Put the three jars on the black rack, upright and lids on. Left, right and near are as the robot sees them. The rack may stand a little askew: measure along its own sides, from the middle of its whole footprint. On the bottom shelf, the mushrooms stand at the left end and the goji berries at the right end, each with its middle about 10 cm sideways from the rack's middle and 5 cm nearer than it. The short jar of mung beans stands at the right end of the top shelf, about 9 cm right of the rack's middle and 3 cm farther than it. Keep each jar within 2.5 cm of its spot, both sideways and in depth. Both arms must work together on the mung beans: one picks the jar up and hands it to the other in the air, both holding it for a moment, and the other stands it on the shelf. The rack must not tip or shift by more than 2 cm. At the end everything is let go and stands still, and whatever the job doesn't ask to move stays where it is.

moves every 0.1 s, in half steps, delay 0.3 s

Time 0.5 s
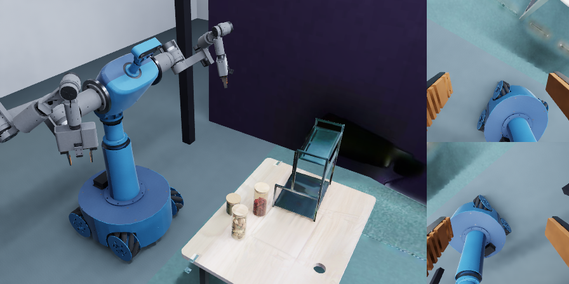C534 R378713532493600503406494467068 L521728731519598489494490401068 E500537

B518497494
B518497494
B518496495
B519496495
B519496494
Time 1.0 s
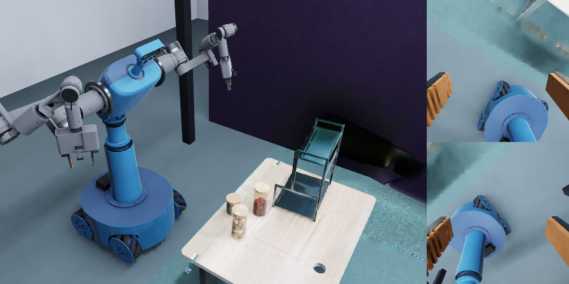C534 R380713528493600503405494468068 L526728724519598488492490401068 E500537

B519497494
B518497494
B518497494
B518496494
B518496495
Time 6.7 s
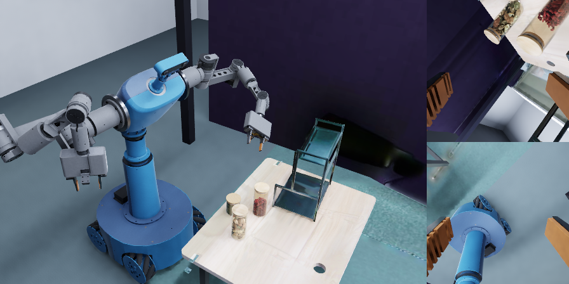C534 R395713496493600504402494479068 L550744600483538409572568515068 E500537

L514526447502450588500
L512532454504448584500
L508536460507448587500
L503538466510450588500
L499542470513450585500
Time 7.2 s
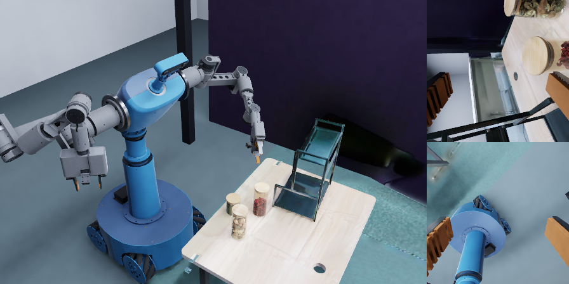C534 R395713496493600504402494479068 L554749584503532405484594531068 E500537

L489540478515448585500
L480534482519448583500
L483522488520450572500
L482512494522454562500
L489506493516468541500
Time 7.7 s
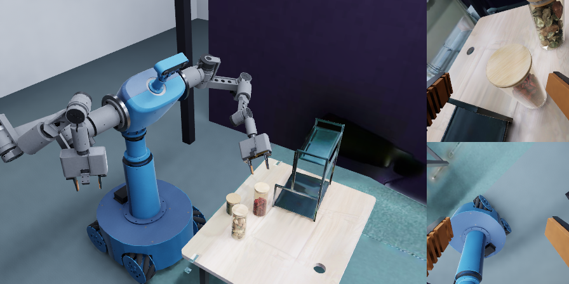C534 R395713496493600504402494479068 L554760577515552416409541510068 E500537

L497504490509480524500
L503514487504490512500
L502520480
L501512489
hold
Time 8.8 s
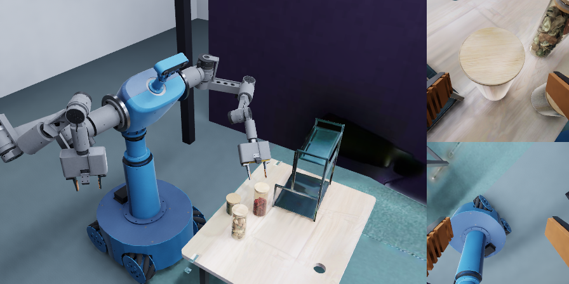C534 R395713496493600504402494479068 L553766573513570430402499480068 E500537

L506544469
L503538469
L504530473
L502524477
L500518484
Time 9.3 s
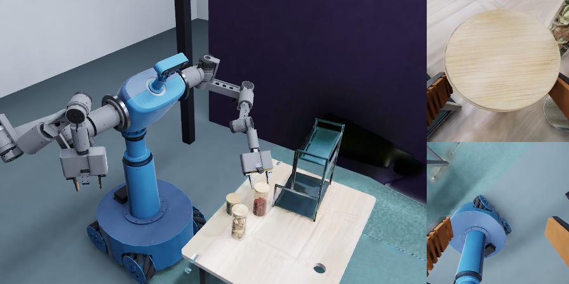C534 R395713496493600504402494479068 L556778566515571431402500479068 E500537

L498512488
L501506494
hold
hold
hold
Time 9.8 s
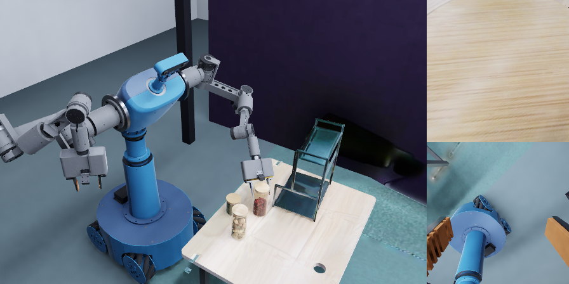C534 R395713496493600504402494479068 L557782562515571431402500479068 E500537

L499500498500500500489
L500500500500500500489
L500500500500500500493
L500500500500500500492
L500500500500500500492
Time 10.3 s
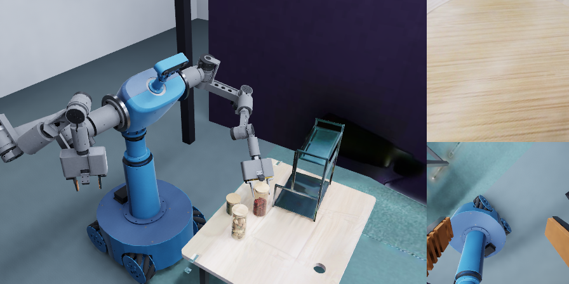C534 R395713496493600504402494479068 L557782562515571431402500479065 E500537

L500486500
L498470501
L493464529500512500490
L487462554500522500490
L513470585498520501490
L535478609498518501490
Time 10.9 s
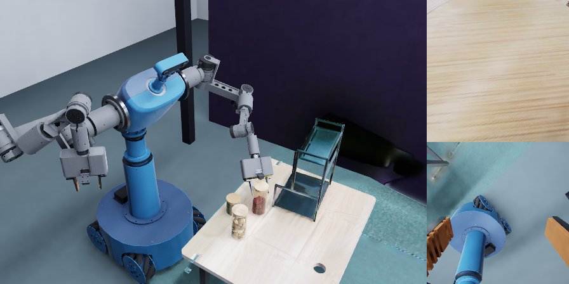C534 R395713496493600504402494479068 L555779563512571431402500482065 E500537

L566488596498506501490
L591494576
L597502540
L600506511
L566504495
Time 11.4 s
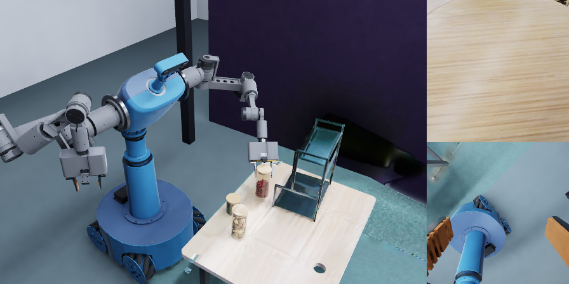C534 R395713496493600504402494479068 L563773586502570429400501498065 E500537

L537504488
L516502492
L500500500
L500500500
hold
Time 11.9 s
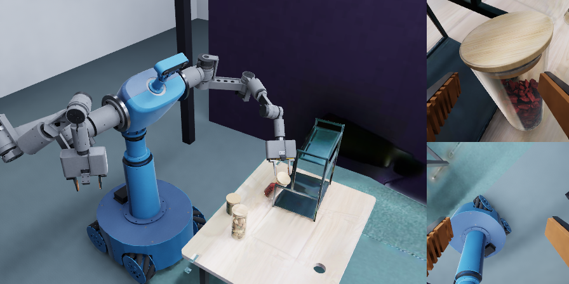C534 R395713496493600504402494479068 L584774588504570429400500495056 E500537

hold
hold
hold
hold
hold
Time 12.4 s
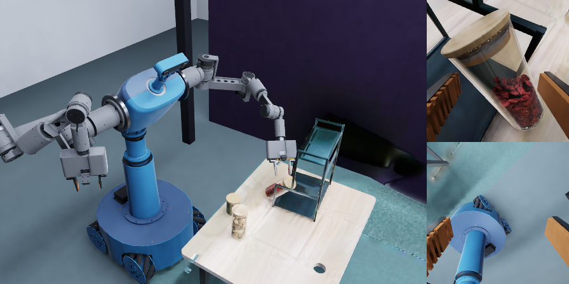C534 R395713496493600504402494479068 L583774588503570428400500496056 E500537

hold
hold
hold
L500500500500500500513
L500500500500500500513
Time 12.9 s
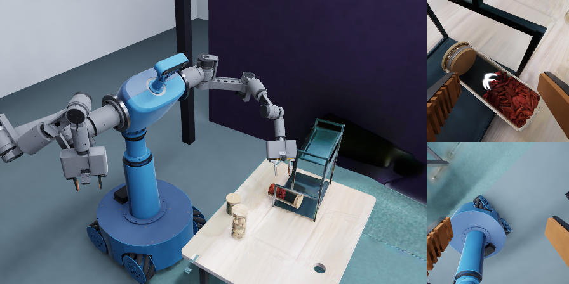C534 R395713496493600504402494479068 L583774588503570428400500496056 E500537

hold
hold
hold
hold
L498498501500496500500
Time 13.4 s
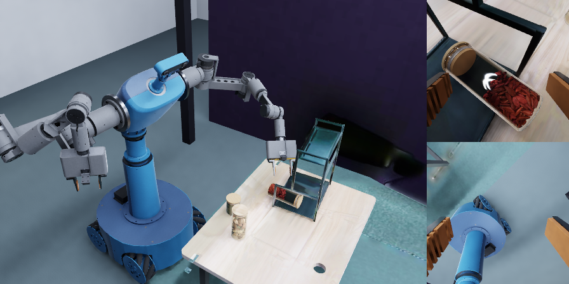C534 R395713496493600504402494479068 L583774588503570428400500496069 E500537

L498498501500494500500
L495498504502488499500
L492498506503480500500
L489500509502478499500
L488500507502474499500
L486502509504472499500
L485504507507470499500
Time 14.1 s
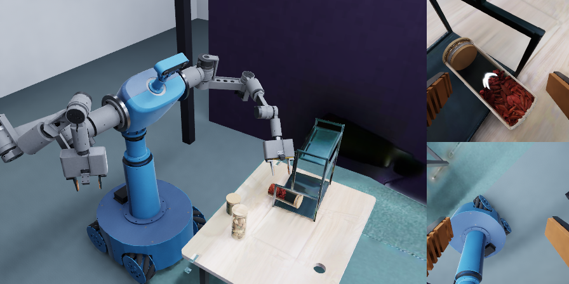C534 R395713496493600504402494479068 L581774589512571431402499481069 E500537

L481506505507466499500
L475508505506462501500
L473516504508452504500
L471524503511444507500
L476528496508454506500
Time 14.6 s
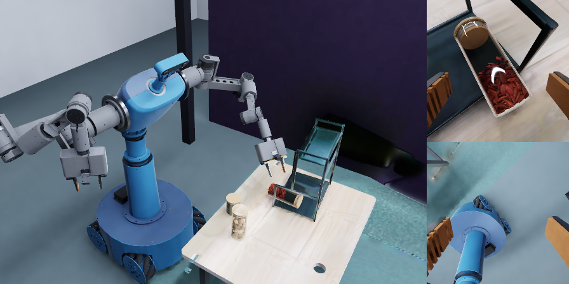C534 R395713496493600504402494479068 L578775592530575441412499453069 E500537

L482532491505462506500
L494528489503476503500
L503522485500490500500
L506516488
L505512491
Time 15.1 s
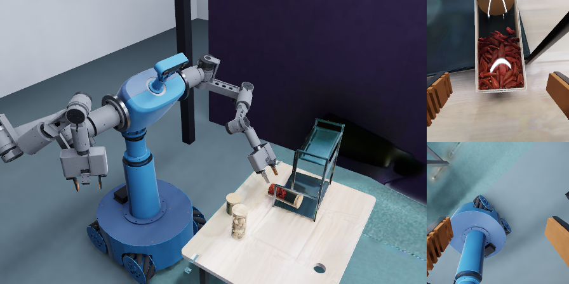C534 R395713496493600504402494479068 L572785592545582465439500420069 E500537

L503504495
L499498496
L499496496
L500496497
L500496497
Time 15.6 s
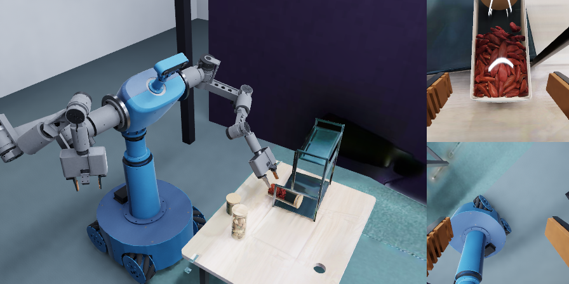C534 R395713496493600504402494479068 L574788591546582467442500419069 E500537

L500496497
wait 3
L506514495
L515528490
L520536486
L523542484
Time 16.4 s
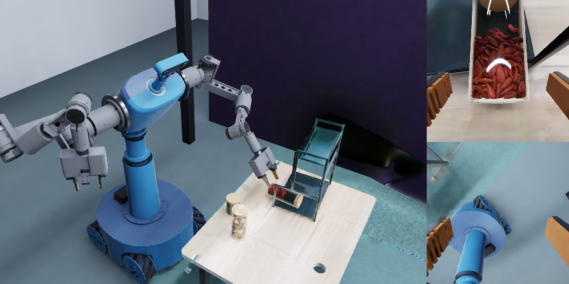C534 R395713496493600504402494479068 L575789590547582466442500418069 E500537

L519536485
L513526487
L511518491
L508514494
L502506496
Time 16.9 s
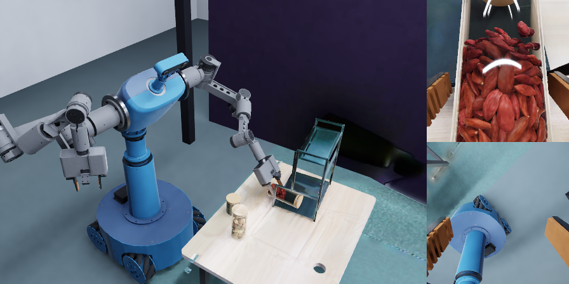C534 R395713496493600504402494479068 L580798587547582466442499418069 E500537

L499502498
hold
hold
hold
L500498500498500501488
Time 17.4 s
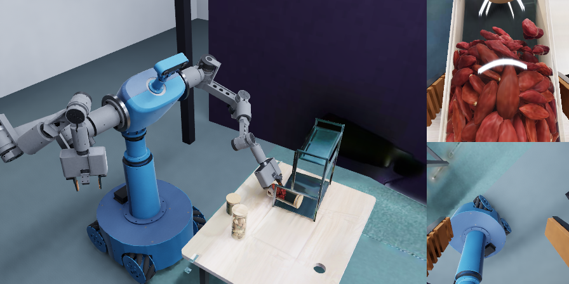C534 R395713496493600504402494479068 L581800586547582466442499418069 E500537

L500498500498500501488
L499500498500500500493
L502500499500500500492
L500498500500500500492
L495488507501496502490
L490476510
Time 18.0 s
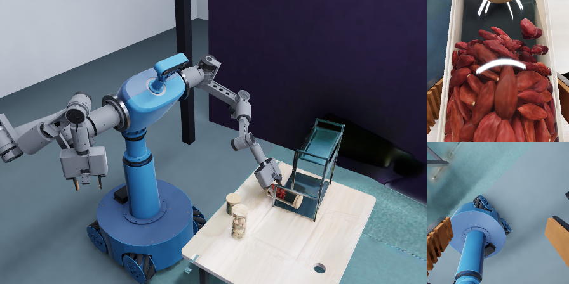C534 R395713496493600504402494479068 L581800586547582466442499419065 E500537

L468476531500476500490
L447482556500456500490
L438490563500434500490
L437498565500414500490
L442502555502406499490
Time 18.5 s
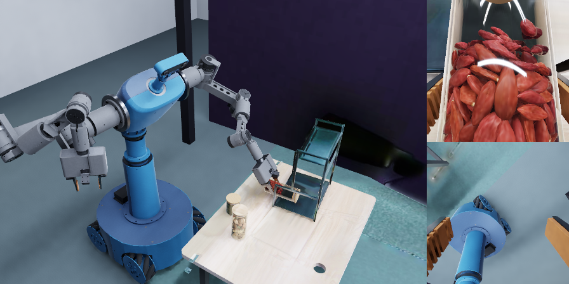C534 R395713496493600504402494479068 L574796593551582475459498409065 E500537

L450504549502400499490
L459508536503412500490
L470514527501424502490
L484520515500450500490
L490522503501478502490
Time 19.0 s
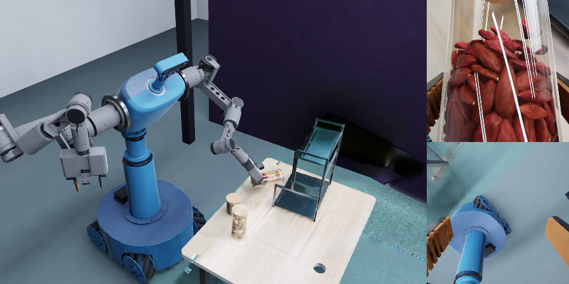C534 R396713496493600504402494479068 L562798608552583521539498408065 E500537

L494520499500492500490
L499516498
L500508500
hold
hold
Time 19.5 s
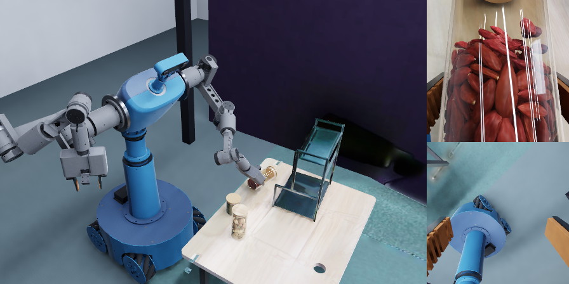C534 R395713496493600504402494479068 L559803611542583537567499426065 E500537

hold
L500498500500498500514
hold
hold
hold
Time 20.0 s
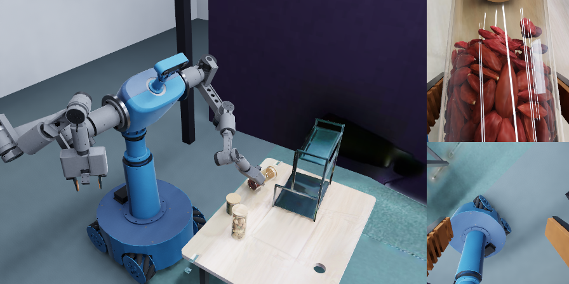C534 R395713496493600504402494479068 L559803611543582537567499426066 E500537

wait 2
L500486500501502502500
L500472500500504503500
L507460505492502512500
L514450511484500518500
L532452526470498532500
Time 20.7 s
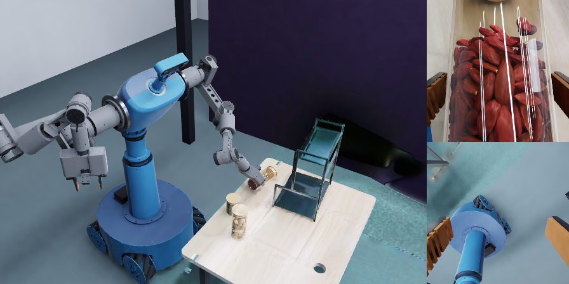C534 R395713496493600504402494479068 L558800611543583536565499424069 E500537

L539458535458498547500
L550466545450496556500
L556476550446496563500
L552484548449494558500
L547492542452492552500
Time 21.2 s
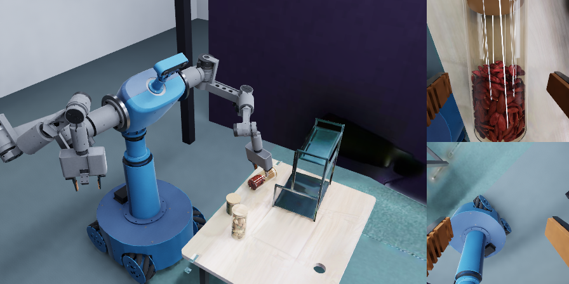C534 R395713496493600504402494479068 L564790616514598512565500424069 E500537

L539500535462494545500
L532506526468494537500
L519510513479496525500
L505514503489498514500
L497514497495500507500
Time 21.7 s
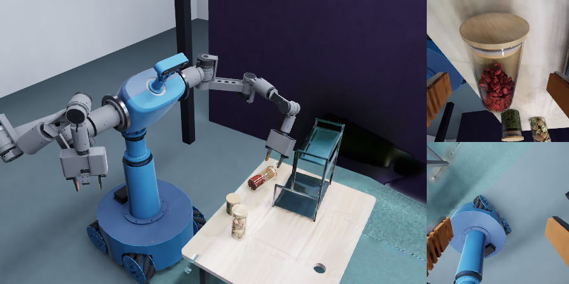C534 R395713496493600504402494479068 L577787627466589469566499425069 E500537

L495514494
L496508495
hold
hold
hold
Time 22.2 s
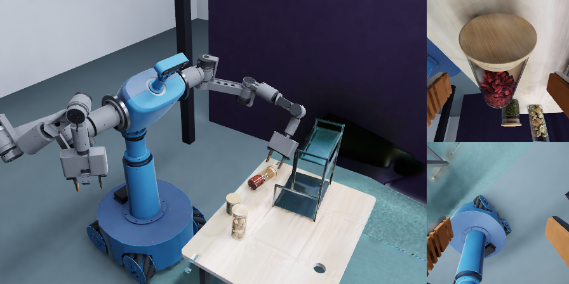C534 R395713496493600504402494479068 L578791628458582462567500426069 E500537

L492514494498500501500
L487528490496500501500
L480536485
L478542482
L482534484
L486526486
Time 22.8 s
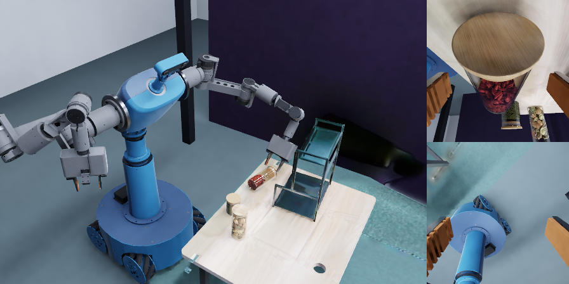C534 R395713496493600504402494479068 L576795627458582461567499426069 E500537

L488520489
L491514492
L497508497
hold
hold
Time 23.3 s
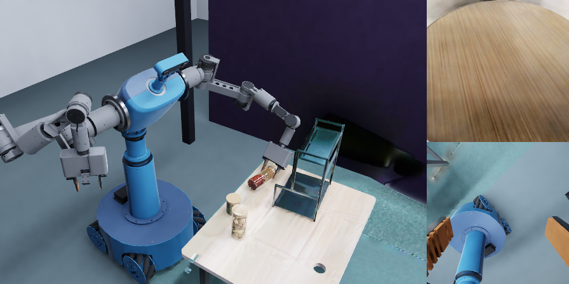C534 R395713496493600504402494479068 L572803623457581461567499426069 E500537

hold
L499498498500500500488
L499500498500500500488
L500500500500500500493
L500498500500500500492
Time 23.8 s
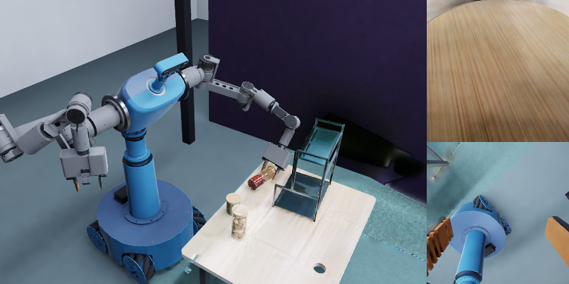C534 R395713496493600504402494479068 L571803623457581461567499426067 E500537

L500500500500500500492
L500490497499504498490
L502480496496506495490
L508468488486518486490
L513458481477530475490
L514452473469540466490
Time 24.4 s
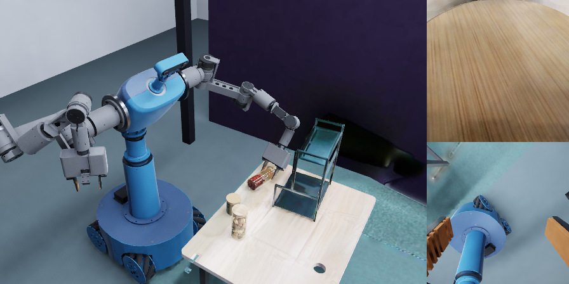C534 R395713496493600504402494479068 L571803622457582461565498424065 E500537

L517448468463548458490
L518450465465550454490
L518454465466550453490
L516456466467548450490
L515458465468548448490
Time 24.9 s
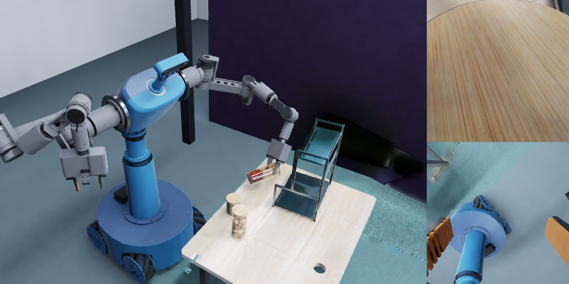C534 R395713496493600504402494479068 L574791615466582453527461412065 E500537

L515460465470548447490
L513462466469546446490
L512464467470546444490
L511468466472544443490
L509474464473542442490
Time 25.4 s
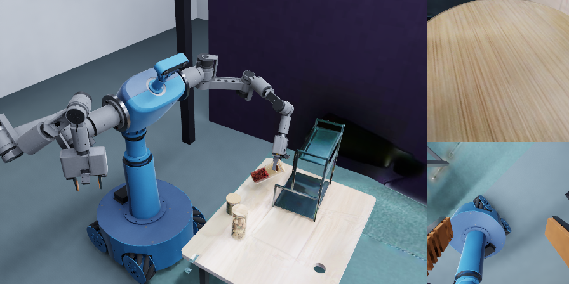C534 R395713496493600504402494479068 L578779605481578440459438433065 E500537

L509478467475540441490
L505484468476536442490
L506490469479532442490
L507500474484524451490
L507506474487516462490
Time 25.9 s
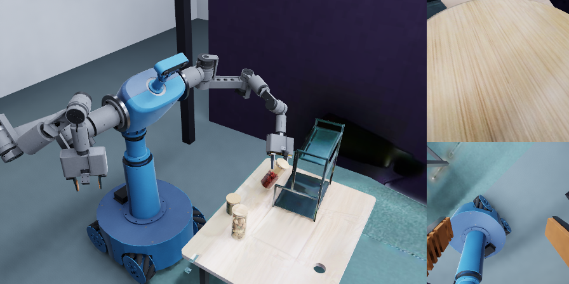C534 R395713496493600504402494479068 L580772595493566425409465476065 E500537

L509508480493510475490
L509508485497504490490
L505502491
hold
hold
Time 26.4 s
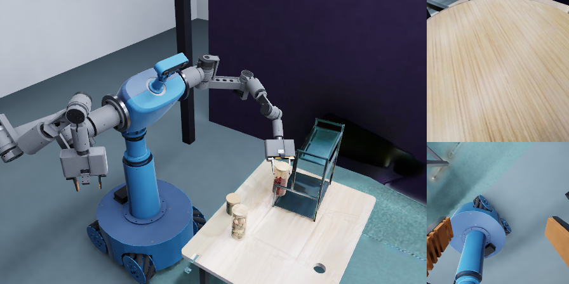C534 R395713496493600504402494479068 L582772589503558418400499496065 E500537

hold
L509500492
L519500485
L524500473
L531500465503500500490
L523504468
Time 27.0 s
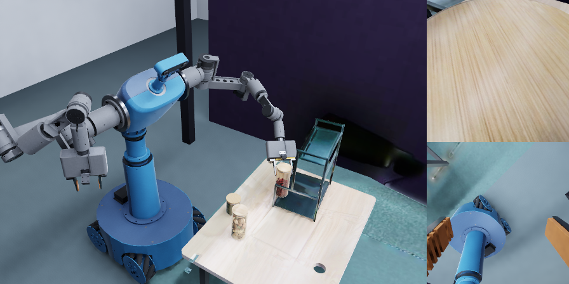C534 R395713496493600504402494479068 L585773587503557418400500496065 E500537

L513510471
L506516482
L499520493
L499516498
L500510500
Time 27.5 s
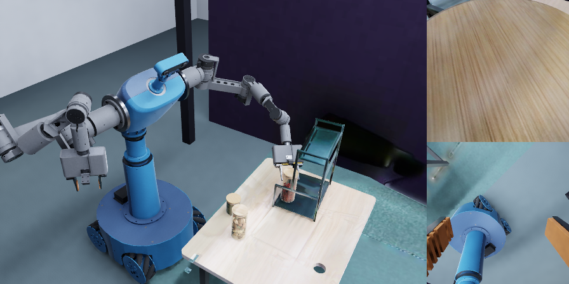C534 R395713496493600504402494479068 L591775579503558419400500496065 E500537

L500504500
hold
hold
hold
R511508507504510499500 L500500500500502500514
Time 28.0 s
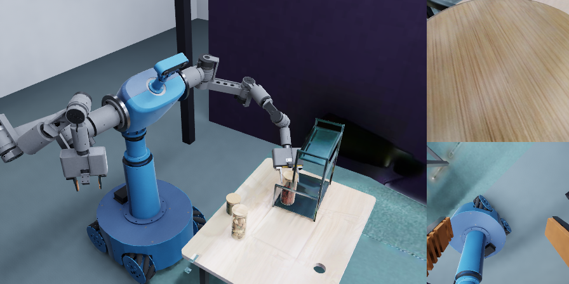C534 R395713496493600504402494479068 L591778579503558419400500496065 E500537

R520516512509520495500
R544534529519540495500 L499492508
R565548542530560496500 L500486518
R583556554540574501500 L502482527
R595560562543582506500 L500480531
R598556562546580512500 L499480540499504498500
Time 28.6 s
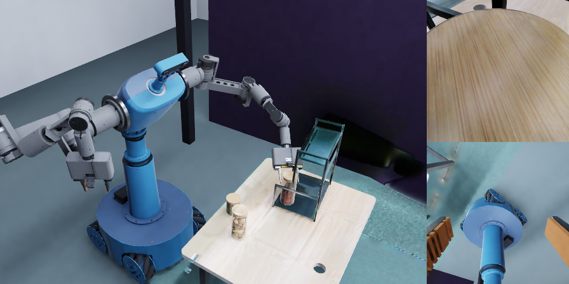C534 R404720501500598519401498510068 L590776580502558418400499497069 E500537

R599552564548580515500 L497482547499508498500
R602552564551580521500 L476482562498522501500
R600550562552578525500 L453482572498536501500
R603548563551574528500 L421476565500548503500
R604548560554572531500 L392470555498558501500
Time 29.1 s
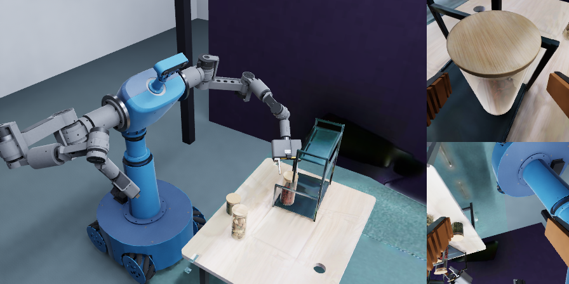C534 R432735518520582553440468573068 L587771592495557418400501507069 E500537

R605552559555570532500 L380466539500564500500
R605552559556568534500 L374464523501566502500
R602554559559566534500 L384462510498568501500
R602556556560566536500 L397462504495568504500
R600558556562564538500 L428468500495558507500
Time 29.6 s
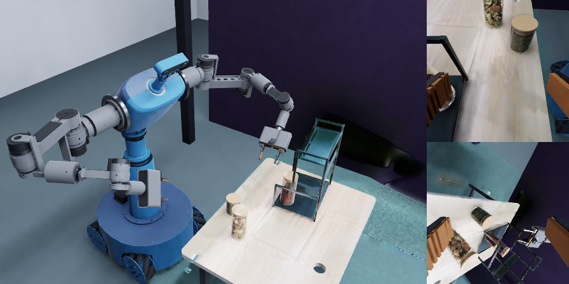C534 R461748535544559568510421561068 L559764606453558434418500558069 E500537

R597558555562564535500 L455476498494550508500
R590558556563562533500 L474486500495538509500
R584560553563562533500 L486492499495526509500
R579558552565564532500 L488498494497514505500
R571554553565564529500 L485502494498508504500
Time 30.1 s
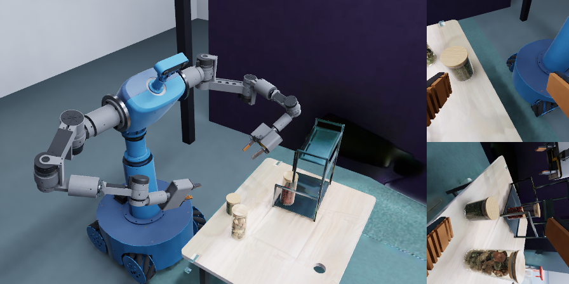C534 R487761547568539562554416494068 L543757607425554461454500589069 E500537

R562550547566566526500 L484506493
R554546547566566524500 L480510491
R541534541560562516500 L488504495
R529524536551560512500 L497498500
R523518525536544506500
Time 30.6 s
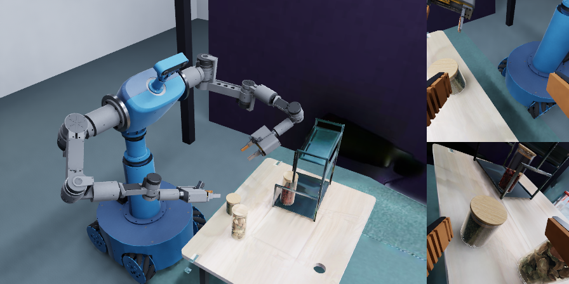C534 R508777560591530528537469413068 L538758605419550469465500594069 E500537

R518516519524526504500
R516520507511512501500
R517524505
R510514502
hold
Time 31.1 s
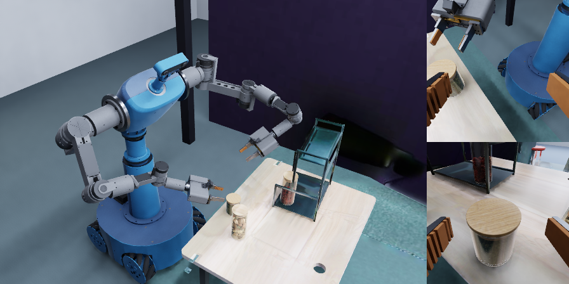C534 R515783565595530504504500400068 L538759605419550469464500593069 E500537

hold
hold
R504512505
R508524509
R522544511
R533560509
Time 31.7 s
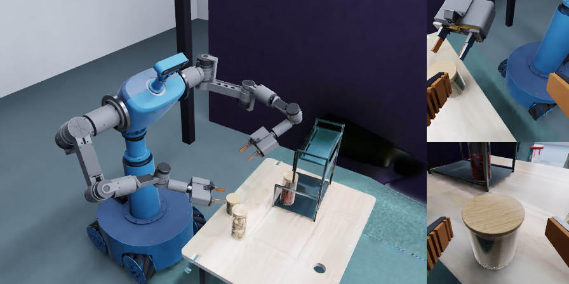C534 R516786565595530503504499400068 L538758605419550469465500594069 E500537

R532554507
R529544507
R525534505
R519528505
R514522504
